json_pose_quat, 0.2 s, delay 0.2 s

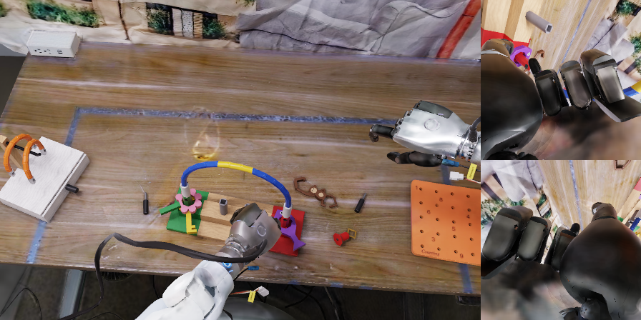R 510 -275 327, 30 33 -89, -54 -71 -45, 32, tips -2 -141 244, -1 -183 244, 9 -146 145, 33 -145 138, 48 -147 128. L 385 -40 136, 43 15 -89, 82 -48 31, 28, tips -37 150 231, -36 188 231, -13 155 133, 7 158 128, 24 168 121. Camera -8 -32 1105, 51 4 -86, 8 -100 0
{"right": {"position": [0.510, -0.275, 0.327], "rotation": [0.214, -0.919, 0.318, -0.092], "gripper": 0.032, "thumb": [-0.002, -0.141, 0.244], "index": [-0.001, -0.183, 0.244], "middle": [0.009, -0.146, 0.145], "ring": [0.033, -0.145, 0.138], "little": [0.048, -0.147, 0.128]}, "left": {"position": [0.385, -0.040, 0.136], "rotation": [0.051, 0.831, 0.505, 0.227], "gripper": 0.028, "thumb": [-0.037, 0.150, 0.231], "index": [-0.036, 0.188, 0.231], "middle": [-0.013, 0.155, 0.133], "ring": [0.007, 0.158, 0.128], "little": [0.024, 0.168, 0.121]}}

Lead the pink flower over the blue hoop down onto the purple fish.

{"right": {"position": [0.510, -0.276, 0.326], "rotation": [0.213, -0.919, 0.318, -0.092], "gripper": 0.034, "thumb": [-0.001, -0.141, 0.244]}, "left": {"position": [0.387, 0.004, 0.135], "rotation": [0.105, 0.792, 0.591, 0.111], "gripper": 0.027}}
